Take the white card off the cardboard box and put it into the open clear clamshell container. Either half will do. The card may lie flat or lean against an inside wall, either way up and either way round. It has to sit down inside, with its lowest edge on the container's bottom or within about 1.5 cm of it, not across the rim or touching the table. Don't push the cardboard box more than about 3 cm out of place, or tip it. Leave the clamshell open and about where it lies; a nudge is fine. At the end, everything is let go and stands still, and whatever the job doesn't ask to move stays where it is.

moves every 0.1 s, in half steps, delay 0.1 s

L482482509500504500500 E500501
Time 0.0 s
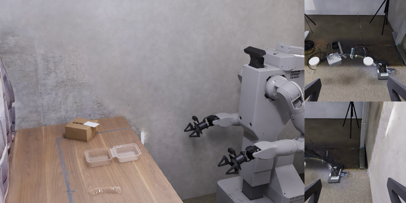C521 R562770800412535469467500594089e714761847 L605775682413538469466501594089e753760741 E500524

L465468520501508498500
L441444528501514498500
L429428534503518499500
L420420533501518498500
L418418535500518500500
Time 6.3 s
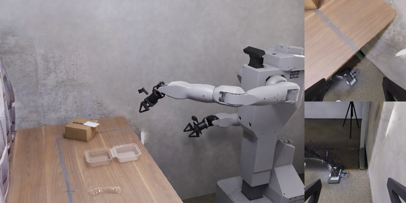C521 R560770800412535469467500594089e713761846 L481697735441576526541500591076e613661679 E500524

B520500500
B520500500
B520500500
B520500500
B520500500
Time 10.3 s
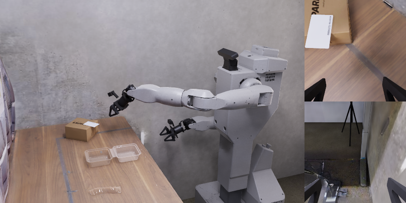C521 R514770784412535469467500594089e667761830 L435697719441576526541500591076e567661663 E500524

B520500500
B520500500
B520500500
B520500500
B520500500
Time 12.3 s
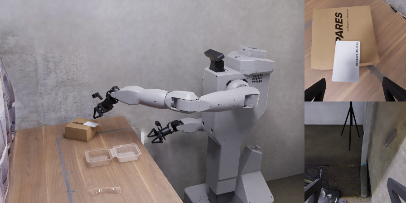C521 R492770776412535469467500594089e645761822 L413697711441576526541500591076e545661655 E500524

hold
hold
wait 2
L496518492498502495500
L495536485496504492500
L492548480494504492500
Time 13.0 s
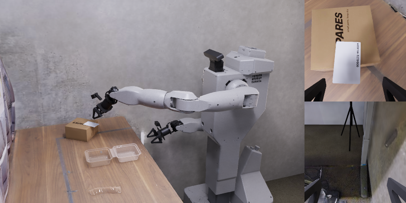C521 R491770775412535469467500594089e644761822 L412699710442577527542500591076e544661655 E500524

L492546487496504492500
L493542491498502495500
L497526497
L497522501
L496520501e497524508
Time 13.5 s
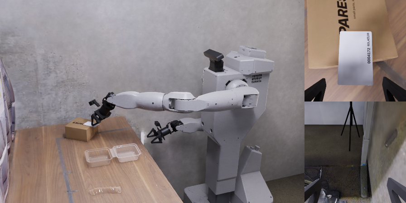C521 R491770775412535469467500594089e644761822 L410708707446580526544500590076e542663658 E500524

L497522503e497526509
L501528504
L502522501
L497516501
L497514501
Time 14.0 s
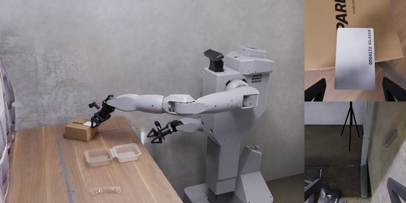C521 R491770775412535469467500594089e644761822 L410712707446580526544500590076e542667659 E500524

L497516503
L499516502
L499512502499502497495
L498504499501502498495
L498500499500500500490e499508502
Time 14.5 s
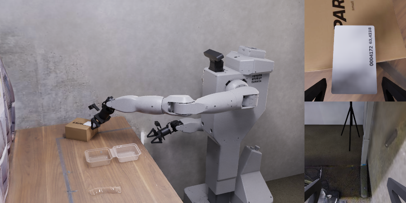C521 R491770775412535469467500594089e644761822 L409715708447581527544499590073e542668660 E500524

L500500500500500500490
L500502500500500500490
L503506499498500499490
L500500500500500500490
L500498500500500500490
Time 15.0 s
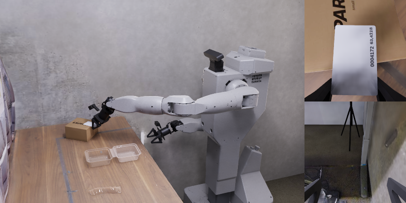C521 R491770775412535469467500594089e644761822 L409715708447581526544500590055e541668661 E500524

L500498500500500500490
L500500500500500500495
L500500500500500500495
L500500500500500500495
L500500500500500500505
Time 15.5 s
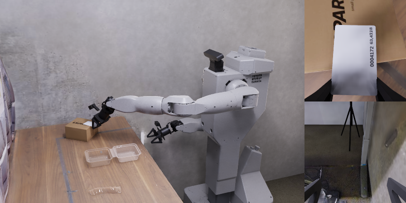C521 R491770775412535469467500594089e644761822 L409715708447581526544500590053e542668660 E500524

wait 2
L506486496
L510470491
L525456473498508499500
L533448454498512499500
L540450436498514499500
L541466425496514499500
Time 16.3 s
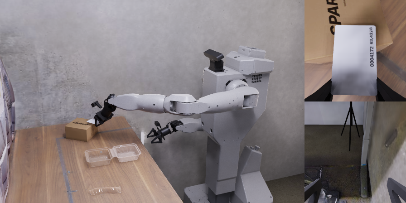C521 R491770775412535469467500594089e644761822 L415709705451582530551499586053e545664654 E500524

L542480428496516499500
L543484437496518499500e537492443
L545490438496518499500e538500446
L549498439499518497500
L531506456499510497500
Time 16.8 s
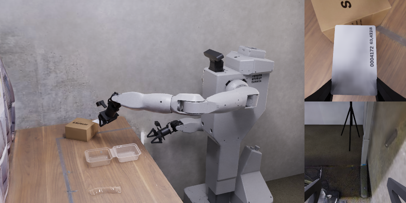C521 R491770775412535469467500594089e644761822 L426704690458584535564500577053e553659640 E500524

L527500452496508499500
L536496453496516499500e527508465
L548492449497520497500e536510460
L526498456498508499500
L531516449497508497500
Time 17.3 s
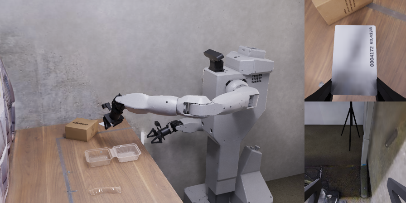C521 R491770775412535469467500594089e644761822 L436704679465586538573500568053e560659632 E500524

L541514449495516496500
L551506446495520496500e533514467
L525490458496510501500e523524476
L524496456498508499500
L543522450494514494500
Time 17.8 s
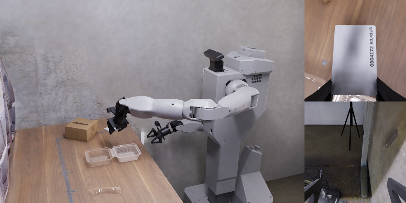C521 R491770775412535469467500594089e644761822 L444706668471588538580501560053e567661625 E500524

L551520446494520494500
L529502459496510499500e522524480
L525492454496508501500e524528481
L538504454496514499500
L553528447494518494500
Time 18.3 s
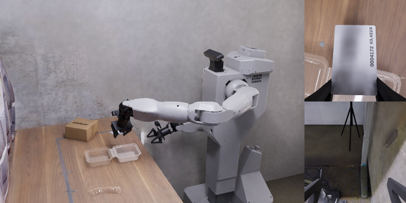C521 R491770775412535469467500594089e644761822 L453707657478590537587502549053e572663620 E500524

L533520461495510496500
L523504464496508499500e517522487
L521498469496510501500e517524489
L525506477498510499500
L526522473498508495500
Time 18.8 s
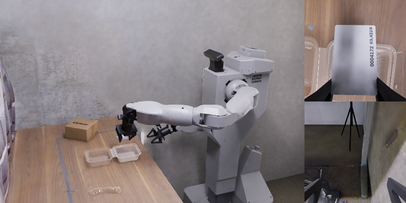C521 R491770775412535469467500594089e644761822 L460709649483592534592502539053e577666616 E500524

L519514477497504497500
L512502485498504499500
L510498489
L510502489498504499500
L511502487e508510496
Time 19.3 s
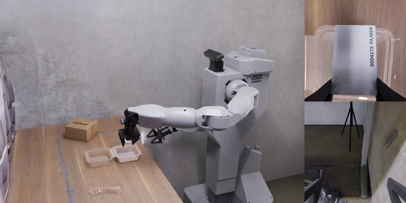C521 R491770775412535469467500594089e644761822 L465713645487593534593500536053e579667615 E500524

L511500487498504499500e508510496
L510502489500504500500
L507506492
L504504495
L502502501
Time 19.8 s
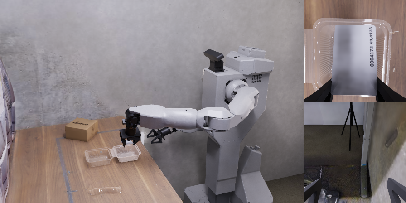C521 R491770775412535469467500594089e644761822 L466713642488594532594501534053e581668614 E500524

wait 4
L496514494498506499500
L489530488498510499500
L489544488
L496550499
L501544504
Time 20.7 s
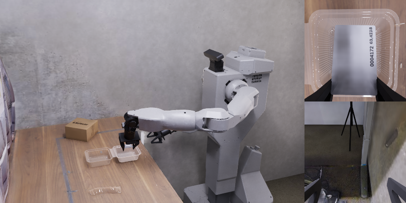C521 R491770775412535469467500594089e644761822 L465717639489594532596501529053e580669615 E500524

L499524502
L497516501
L497516503
L497518501
L499518502e499520504
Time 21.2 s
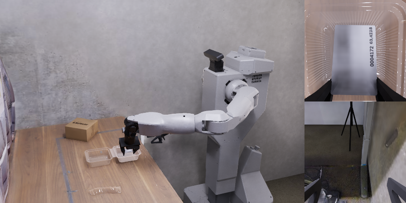C521 R491770775412535469467500594089e644761822 L466725640490594532596500529053e579672615 E500524

L499518502e499520504
L499520502
L499522502
L499514502
L499506504
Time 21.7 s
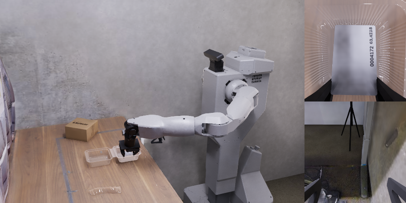C521 R491770775412535469467500594089e644761822 L466728639490594532596501529053e579675615 E500524

hold
hold
hold
L497498501500500500514
L499498502500500500514
L500498500500500500510
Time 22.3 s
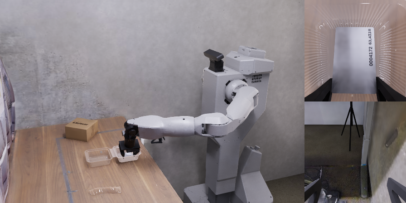C521 R491770775412535469467500594089e644761822 L466729640490594532596500529061e579675615 E500524

hold
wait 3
L500484500
L500470500
L499448497504500501500
L498430495
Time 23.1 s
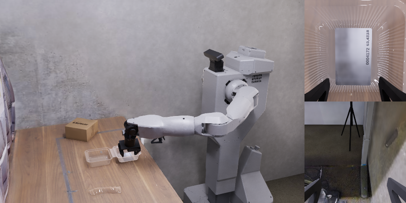C521 R491770775412535469467500594089e644761822 L466727640491594532596499529066e579674615 E500524

L500418487507500505523
L502412484511500506523
L503424480511498504514
L504438478509498503500
L503466486506500502500
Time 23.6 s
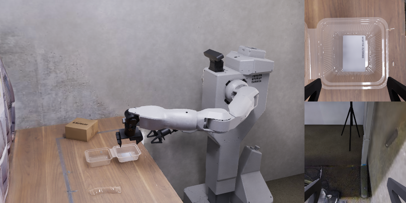C521 R491770775412535469467500594089e644761822 L466708638488591540596500529088e580669614 E500524

L500488494
hold
hold
hold
hold
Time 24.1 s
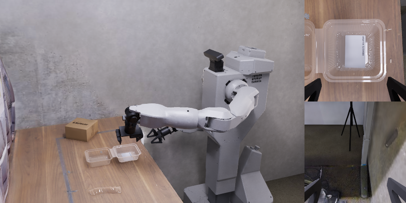C521 R491770775412535469467500594089e644761822 L466705637487590541596500529088e581668614 E500524

hold
hold
hold
hold
hold
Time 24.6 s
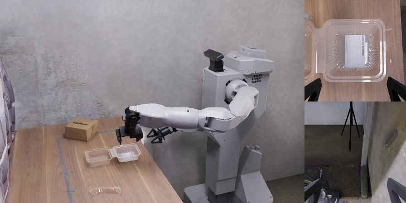C521 R491770775412535469467500594089e644761822 L466705637487590541596500529088e581668614 E500524

hold
hold
hold
hold
hold
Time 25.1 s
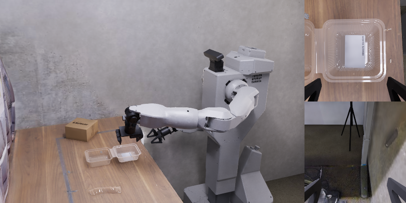C521 R491770775412535469467500594089e644761822 L466705637487590541596500529088e581668614 E500524

done
